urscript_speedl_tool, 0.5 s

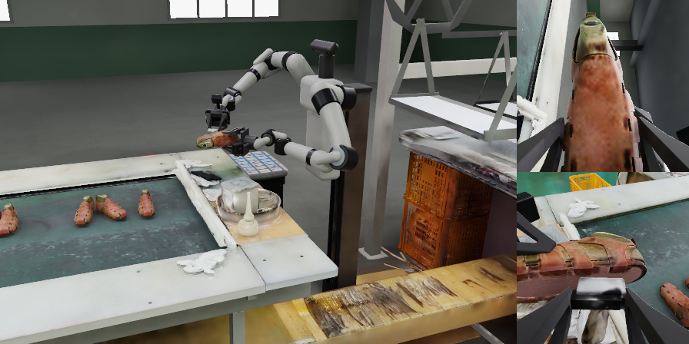R -182 526 1951, -13 39 -91, -99 -5 12, 41. L -133 554 1892, -94 -1 33, 0 -100 -1, 60. Camera 804, 0 34 94, 100 0 0

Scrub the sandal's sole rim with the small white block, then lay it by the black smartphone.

speedl(in_tool([0.014, -0.086, 0.009, 0.11, 0.01, 0.00]), a=5) # right
rq_move(255) # right
speedl(in_tool([0.003, -0.002, 0.000, 0.00, 0.00, 0.01]), a=5) # left
rq_move(201) # left
